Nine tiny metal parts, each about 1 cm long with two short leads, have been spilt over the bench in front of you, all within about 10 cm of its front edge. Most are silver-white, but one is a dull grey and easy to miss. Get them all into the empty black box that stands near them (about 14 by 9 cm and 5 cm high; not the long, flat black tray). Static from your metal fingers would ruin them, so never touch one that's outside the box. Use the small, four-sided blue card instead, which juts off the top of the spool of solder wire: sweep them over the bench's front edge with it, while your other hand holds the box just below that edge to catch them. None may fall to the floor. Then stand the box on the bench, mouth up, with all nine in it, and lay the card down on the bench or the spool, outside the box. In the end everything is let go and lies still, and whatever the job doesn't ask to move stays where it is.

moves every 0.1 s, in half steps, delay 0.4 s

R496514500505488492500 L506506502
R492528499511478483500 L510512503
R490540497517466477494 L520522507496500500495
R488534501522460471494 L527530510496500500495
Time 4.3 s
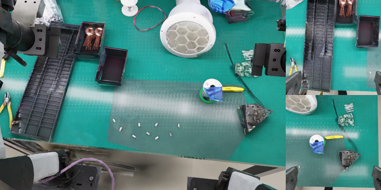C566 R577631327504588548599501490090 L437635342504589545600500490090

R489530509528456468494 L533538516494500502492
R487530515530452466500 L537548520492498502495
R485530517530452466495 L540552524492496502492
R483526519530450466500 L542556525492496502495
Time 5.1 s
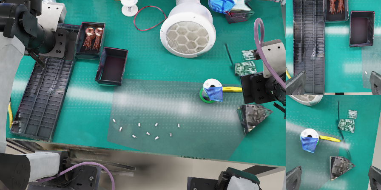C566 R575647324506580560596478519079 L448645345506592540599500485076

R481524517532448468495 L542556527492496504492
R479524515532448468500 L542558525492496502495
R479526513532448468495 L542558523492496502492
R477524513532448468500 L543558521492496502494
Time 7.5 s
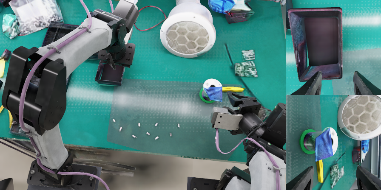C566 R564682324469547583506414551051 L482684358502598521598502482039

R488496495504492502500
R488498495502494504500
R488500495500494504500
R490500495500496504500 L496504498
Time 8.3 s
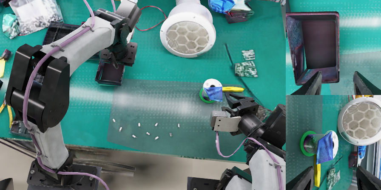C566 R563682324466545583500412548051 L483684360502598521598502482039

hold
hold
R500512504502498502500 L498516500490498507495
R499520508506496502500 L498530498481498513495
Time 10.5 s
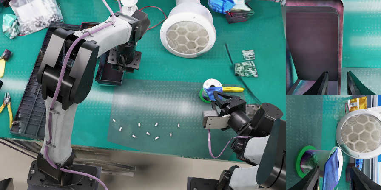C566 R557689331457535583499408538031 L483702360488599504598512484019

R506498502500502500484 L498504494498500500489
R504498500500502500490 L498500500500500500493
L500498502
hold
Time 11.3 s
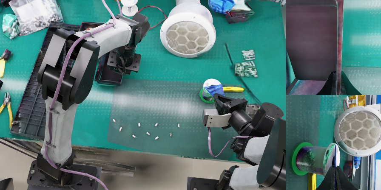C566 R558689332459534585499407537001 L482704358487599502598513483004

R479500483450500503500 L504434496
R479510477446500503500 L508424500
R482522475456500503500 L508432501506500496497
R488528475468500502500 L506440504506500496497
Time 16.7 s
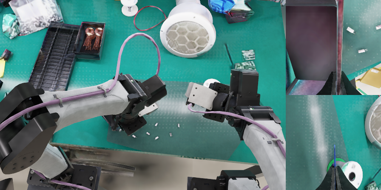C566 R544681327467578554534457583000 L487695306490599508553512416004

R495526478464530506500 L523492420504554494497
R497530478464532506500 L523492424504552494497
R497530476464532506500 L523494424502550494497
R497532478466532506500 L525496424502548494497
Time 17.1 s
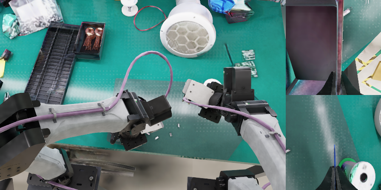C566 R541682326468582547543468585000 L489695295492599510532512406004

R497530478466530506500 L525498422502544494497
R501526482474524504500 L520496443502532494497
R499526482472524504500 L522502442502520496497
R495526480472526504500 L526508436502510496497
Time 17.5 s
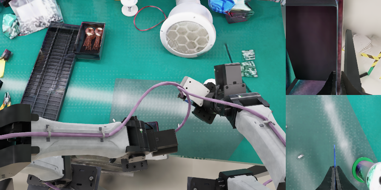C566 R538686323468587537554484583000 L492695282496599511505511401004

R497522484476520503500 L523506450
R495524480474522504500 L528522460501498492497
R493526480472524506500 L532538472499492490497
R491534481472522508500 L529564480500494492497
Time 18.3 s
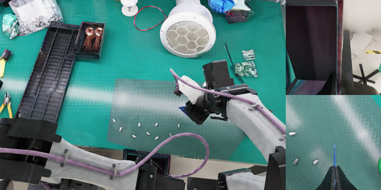C566 R535693321468592522570507572000 L496703265497599513487512402004

R501520488496504500500 L520550499499498490497
R505522484494502498500 L512538501500500492497
R505524482492502499500 L516530501500500492497
R505522482492502499500 L518524499500500492497
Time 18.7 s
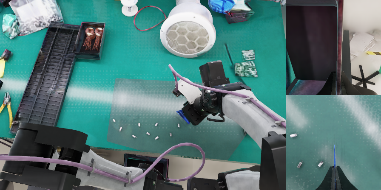C566 R534696321467592519573513567000 L496713264497599513488512402004

R507522480492502499500 L514524501500500494497
R507522480492502499500 L508522501
R507522480492502499500 L506518502
R507522480492502499500 L506518504
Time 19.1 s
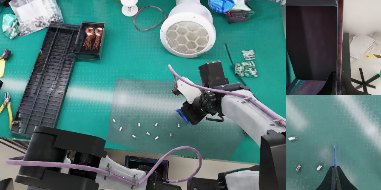C566 R533697321467592519573513567000 L497720264498599512488512401004

R507522478492502499500 L506518504
R507522478492502499500 L504516504
R507522480492502499500 L504510504
R507522478492502499500 L504504504
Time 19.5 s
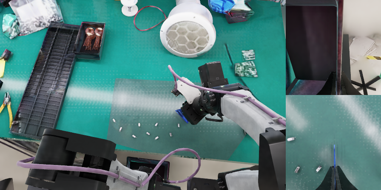C566 R533697321466592520573513567000 L497723264499599512488512401004

R507522478492502499500 L504500504
R507522480492502499500 L502500504
R507522480492502499500 L500500504
R507522478492502499500
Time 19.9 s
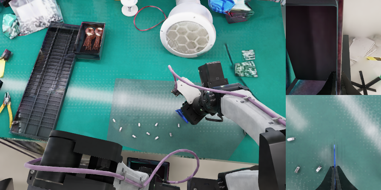C566 R533697321466592520573513567000 L497725264499599512488512401004

R507522478492502499500
R507522478492502499500
R507522480492502499500
R507522478492502499500
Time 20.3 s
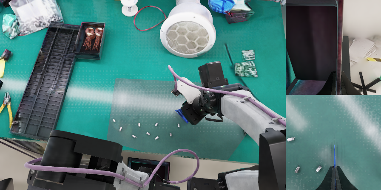C566 R533697321466592520573513567000 L498725264500599512488512401004

R494518470485502491500 L505498510
R480512461479500485500 L509498517
R467512450479502487500 L516498525
R466512444481506489500 L520498529500500498497
R476510441485512491500 L519498519
R478510441489514491500 L519498509
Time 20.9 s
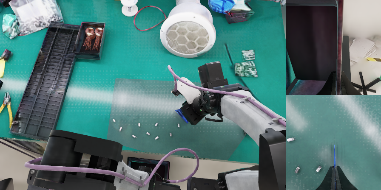C566 R531697321467593519573512567000 L498725266500599512489512401004

R478508441491512491500 L518498499
R479508447493510490500 L518498499
R481508451495498490500 L518496499
R481508453497486490500 L518496499
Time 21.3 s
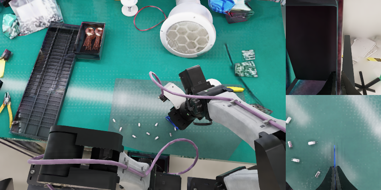C566 R523698314468594514572515568000 L498725269499599512490512401004

R481506451498478492500 L514496499
R481506449498472492500 L506498500
R483506445498466492500
R482506441500460492500
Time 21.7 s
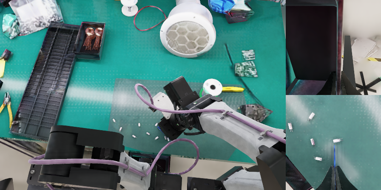C566 R516698307468594510569515570000 L500725269500599512489512401004

R484506437498456492500
R484506433498456494500
R490504433496468494500
R492504430496478494500
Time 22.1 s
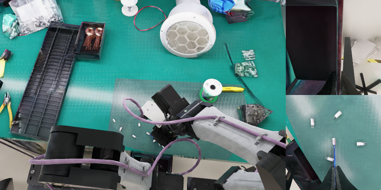C566 R510698301468594506557514581000 L500725269501599512489512401004

R505484456496488494500
R513462481498496494500
R524466527498500492500
R520472563500496494500
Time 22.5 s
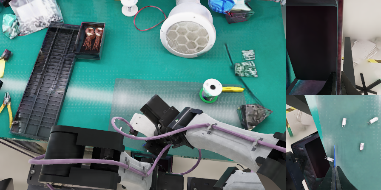C566 R504698291467594500540514591000 L501725269501599512489512401004

R523488575500494494500
R526500570498486494500 L496500500
R524500569498482496500 L494500500
R521496573500480496500 L492500500
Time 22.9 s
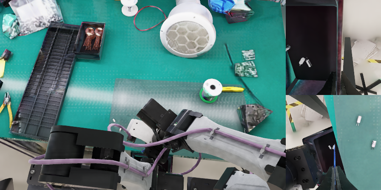C566 R504693293467595499540514591000 L501725269501599512489512401004

R516496571500480498500 L490500501
R516498559500480498500 L488500501
R519500547498482496500 L486500501
R518500533498484496500 L486500501
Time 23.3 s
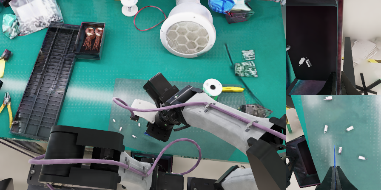C566 R507694307468595499538514591000 L501725269501599512489512401004

R515498517496488496500 L488500501
R514506507496490496500 L488498501
R514512503494492496500 L486498501
R514518503494494496500 L488496501
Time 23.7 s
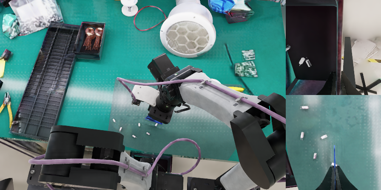C566 R508694318468595498533513594000 L500725269500599512489512401004

R512516505496494496500 L496494500
R508514503 L500494500
R506512504 L498494500
R506514504 L496494500
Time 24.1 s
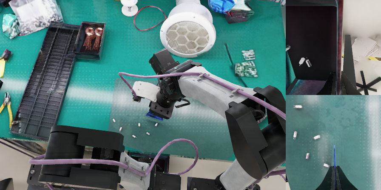C566 R509696320469595496530514594000 L497726270498599512489512401004

R508514501 L496494500
R510510497 L500494500
R512508495 L504494498
R512506493 L506494498
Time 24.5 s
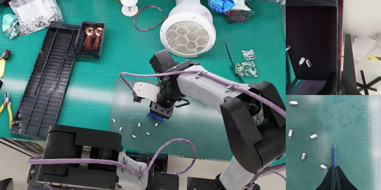C566 R509698321469595496529514595000 L496726270498599512489512401004

R513506491 L506494500
R513508491 L504496500
R511506491
R509506489
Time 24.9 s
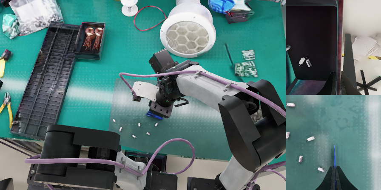C566 R508698322469595497528513595000 L495726270498599512489512401004

R507506488
R507506490
R507506490
R507506490
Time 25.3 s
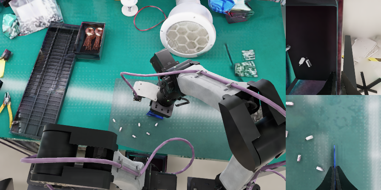C566 R509698322469595497528513595000 L496725270500599512489512401004

R507506490
R507506490
R507506490
R507504490
R505504490
R505504490
R502504474496502496500
R497504458496504496500
R492504442496506496500
R486504433496508496500
R482504431496504498500
R478504433
R476504435496500500500
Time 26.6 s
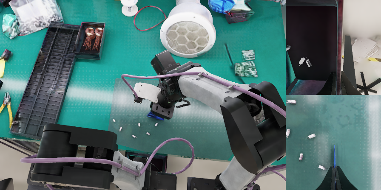C566 R509698319469595497528512595000 L496725270500599512489512401004

R474504436496498500500
R474504432494494502500
R474504430494492502500
R473504428494490504500
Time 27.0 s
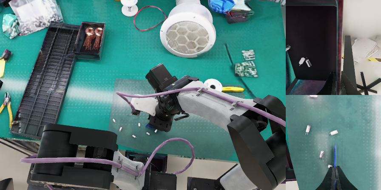C566 R507698309471596497528511595000 L496725270500599512489512401004

R475504425492488504500
R475502425492490504500
R477500423490494505500
R480480441488498505500
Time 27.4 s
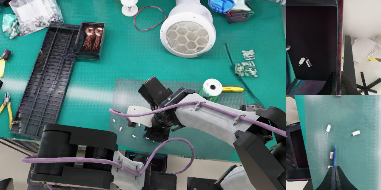C566 R505698301472596498523509597000 L496725270500599512489512401004

R482460463488500505500
R479460513490502507500
R464458558499500510500
R445460590507500518500
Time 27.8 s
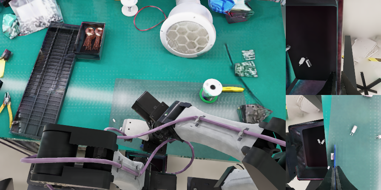C566 R503698291473596496517509598000 L496725270500599512489512401004

R442466604511496519500 L496500500
R444468606511494519500 L490500501
R445468608513492519500 L488500501
R445468608513492521500 L484500501
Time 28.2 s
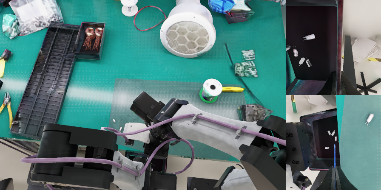C566 R505697293479597487520517596000 L496725270500599512489512401004

R448470599513492519500 L486500501
R451470589513492519500 L486500501
R453472579513492517500 L490500501
R460470559515494517500
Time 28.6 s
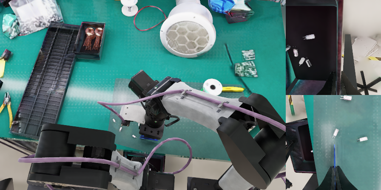C566 R502697305478597486520518596000 L494725270500599512489512401004

R461480551515496517500 L494500502
R463486546513496517500 L488500503
R463490548513498517500 L484500501
R463492550515498517500 L488500501
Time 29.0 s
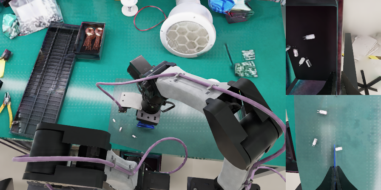C566 R500697314478596485517519597000 L491725270500599512489512401004

R465498548517498515500 L490500501
R465502546519498513500 L490500501
R465508546519498513500 L488500501
R465512544519500513500 L488500501
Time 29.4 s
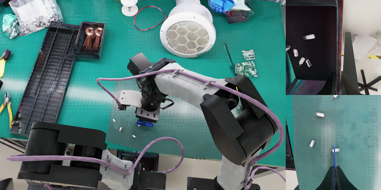C566 R499697314477596483516521596000 L488725271500599512489512401004

R467510544517500511500 L494500500
R467510544517500511500
R469510544519500511500
R471510544519500511500
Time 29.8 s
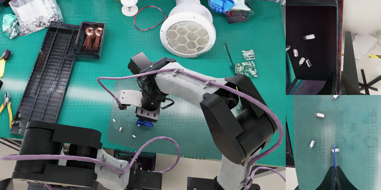C566 R499697314476596483516521596000 L486725271500599512489512401004

R471510544519500509500
R471510544519500509500
R471510544519500509500
R471510544519500509500
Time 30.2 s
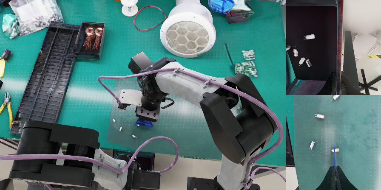C566 R499697315475595482516522596000 L486725271500599512489512401004

R471510544519500509500
R468508528519500509500
R467504510519500509500
R463506492519500509500
R462506476517500509500
R466506468514500507500
R470504464512502505500
R472502462510504503500
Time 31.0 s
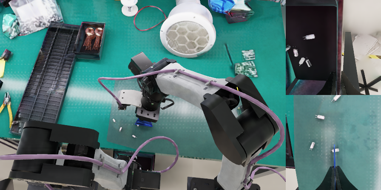C566 R498697313473595485515520597000 L486725271501599512489512401004

R467496456508504505500
R469496448504502508500
R469496446504502508500
R470494444502502508500
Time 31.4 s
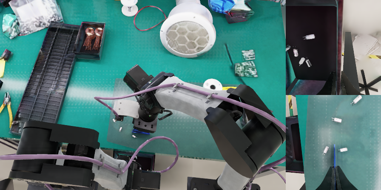C566 R496699306474596488514516598000 L486725271501599512489512401004

R470494440500502508500
R473484446499502508500
R473476454497502508500
R465464490497500510500
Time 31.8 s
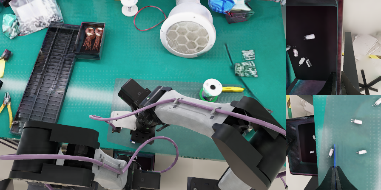C566 R494699298474596491513512598000 L486725271501599512489512401004

R456450527499496512500
R434446572505490518500
R420452599509484521500
R424466599509480519500
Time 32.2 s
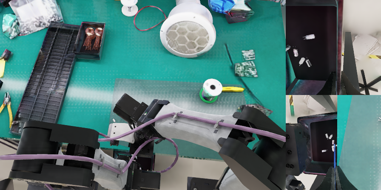C566 R495699289479597487511515598000 L486725271501599512489512401004

R430472595509476517500 L496502500
R430472595509474519500 L492502500
R430470597509474519500 L490502503
R432470592509476519500 L486500503
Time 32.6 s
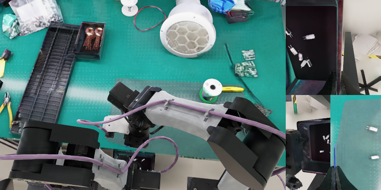C566 R490696299479597485508517598000 L486725271501599512489512401004

R437470584509478517500 L488498501
R444472572509480517500 L490498501
R452472561509484517500 L496496500
R459474547507488516500 L500496500
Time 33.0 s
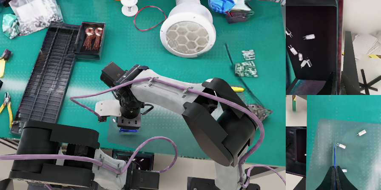C566 R484696311480596482498518598000 L484725271500599512489512401004

R460482541507490516500 L498494500
R462488536509492515500 L494494500
R462492536509494517500 L492496500
R462490536511496517500 L494496500
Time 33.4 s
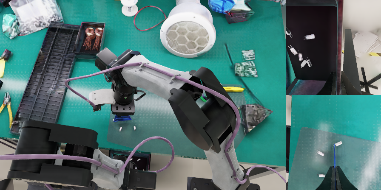C566 R481696319481596480491519598000 L482726271499599512489512401004

R460494537511498517500 L494496500
R462498536513498517500 L492496500
R462504534513500515500 L490496501
R462506534513500515500 L494496500
